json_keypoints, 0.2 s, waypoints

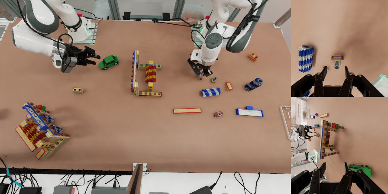R 383 -267 248, -17 69 -71, 17 -69 -71, 57. L 367 408 111, -11 24 -96, -91 -42 0, 57. Camera 839 24 935, -32 0 -95, -1 100 0
{"right": {"points": [403.3, -349.1, 333.4, 376.6, -240.3, 275.6, 389.8, -293.5, 221.0]}, "left": {"points": [380.1, 379.3, 226.9, 332.0, 392.5, 111.2, 402.0, 424.4, 111.3]}}

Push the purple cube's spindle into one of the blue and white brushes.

{"right": {"points": [403.4, -349.5, 333.4, 376.8, -240.6, 275.6, 390.1, -293.9, 221.0]}, "left": {"points": [377.8, 383.0, 210.1, 329.5, 395.9, 94.3, 399.9, 428.2, 94.5]}}
